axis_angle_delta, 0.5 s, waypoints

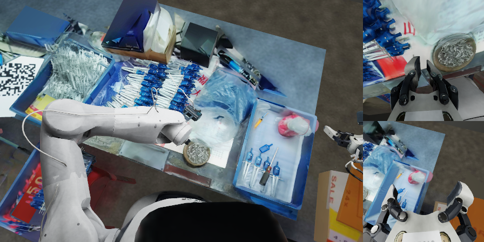R 461 -447 267, 81 14 -58, 17 -99 0, 126. L 387 84 47, 16 -8 -98, -48 -88 0, 13. Camera 121 35 1001, 34 6 -94, 18 -98 0

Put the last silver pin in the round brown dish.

right position: 0.0 0.0 0.0
left position: 1.1 2.9 -2.0; rotation: -0.50 -0.85 -0.15 4.4; gripper: 1.3
